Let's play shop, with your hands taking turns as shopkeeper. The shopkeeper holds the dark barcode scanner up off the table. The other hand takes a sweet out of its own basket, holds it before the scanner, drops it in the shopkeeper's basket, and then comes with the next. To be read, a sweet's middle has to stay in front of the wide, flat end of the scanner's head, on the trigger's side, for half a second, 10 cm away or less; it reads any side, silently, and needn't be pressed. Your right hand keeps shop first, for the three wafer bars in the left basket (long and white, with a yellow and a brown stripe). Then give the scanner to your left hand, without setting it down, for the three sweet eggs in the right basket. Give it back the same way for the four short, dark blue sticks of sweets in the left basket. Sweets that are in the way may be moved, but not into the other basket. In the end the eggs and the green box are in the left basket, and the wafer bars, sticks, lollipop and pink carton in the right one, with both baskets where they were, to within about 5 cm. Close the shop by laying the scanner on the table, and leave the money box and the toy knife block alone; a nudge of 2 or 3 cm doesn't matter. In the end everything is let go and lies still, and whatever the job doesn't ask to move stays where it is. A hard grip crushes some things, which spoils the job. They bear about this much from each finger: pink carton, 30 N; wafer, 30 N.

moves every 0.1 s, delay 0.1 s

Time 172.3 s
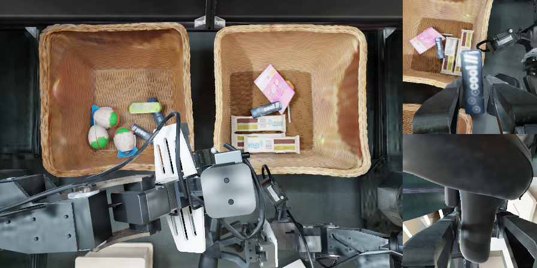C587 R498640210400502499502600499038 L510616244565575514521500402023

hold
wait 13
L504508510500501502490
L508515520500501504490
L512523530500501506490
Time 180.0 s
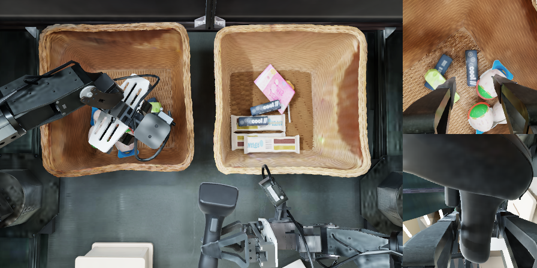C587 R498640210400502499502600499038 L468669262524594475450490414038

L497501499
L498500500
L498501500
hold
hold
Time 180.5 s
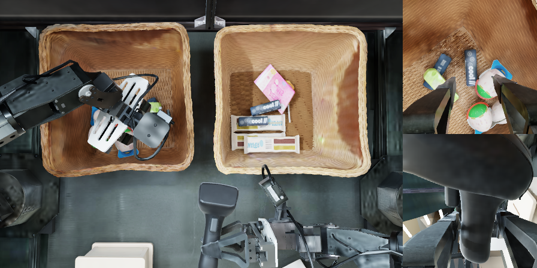C587 R498640210400502499502600499038 L467669262524594474451489414038

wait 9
L501512499
L501524497
L501536495
L501542494
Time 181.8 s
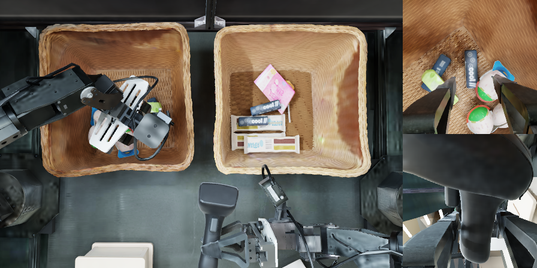C587 R498640210400502499502600499038 L467673262525593475451489413038

L502537494
L501538493
L501541492
L501537493
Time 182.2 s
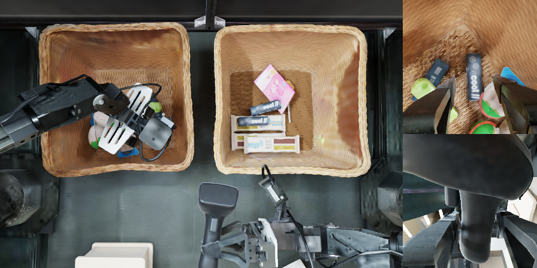C587 R498640210400502499502600499038 L467686261525593475451490413038

L500533493
L499532493
L499525494
L499517494
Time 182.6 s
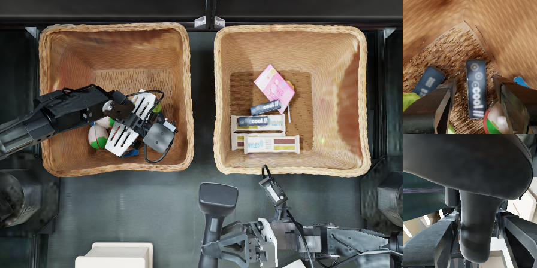C587 R498640210400502499502600499038 L467696260525593475451490413038

L499509495
L500506496
L500504496
L500504496
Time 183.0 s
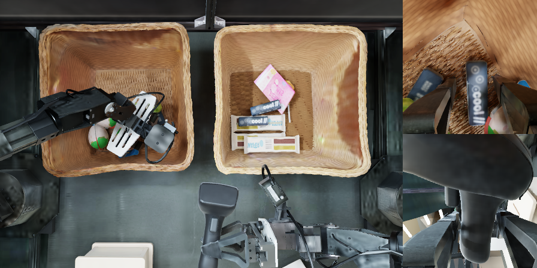C587 R498640210400502499502600499038 L467699259526593475452490413038

L500504496500501501462
L500504496500501501462
L499503496499501502476
L499503496499501501479
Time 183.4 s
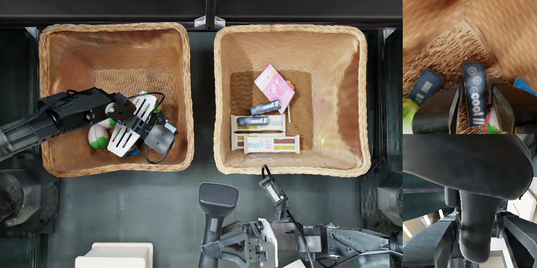C587 R498640210400502499502600499038 L467699260526593475452490413023

L500503497500501501479
L500502497500501501479
L501487498
L503473498499500500490
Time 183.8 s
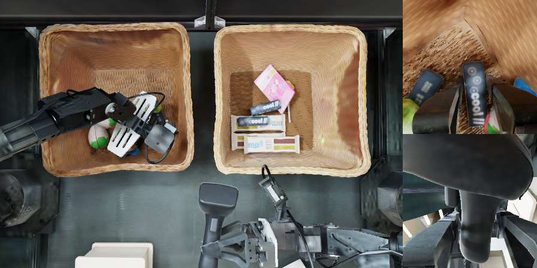C587 R498640210400502499502600499038 L467699259525593475451489413023

L510453503500498497490
L518438510502496494490
L523431512503494491490
L527428512503492490490
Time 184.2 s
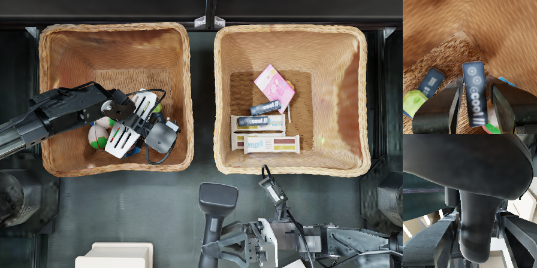C587 R498640210400502499502600499038 L470686259526593474454488412023

L530427512504491488490
L531426511504491488490
L532426507504491488490
L532428503503491488490
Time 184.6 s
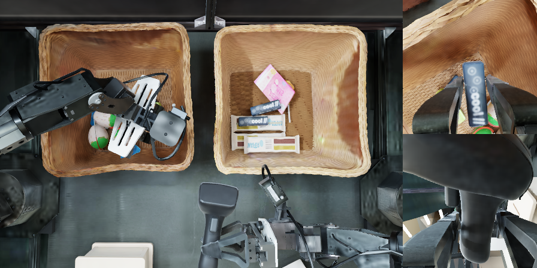C587 R498640210400502499502600499038 L479665262537590479463494407023

L534431494504491487490
L536432488504491487490
L538434480504491487490
L539435476504491487490
